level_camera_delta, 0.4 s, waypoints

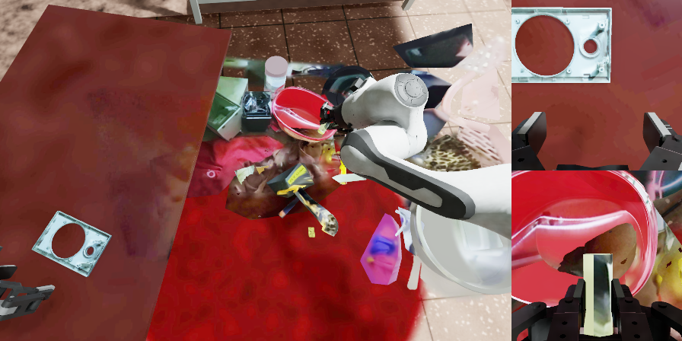R 230 692 390, -19 93 31, 79 33 -51, 19. L -392 454 -50, 0 100 -1, 92 -1 -39, 74. Camera 873, 0 95 32, 100 0 0

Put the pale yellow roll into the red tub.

R426523603523464503481 L500500500500500500501
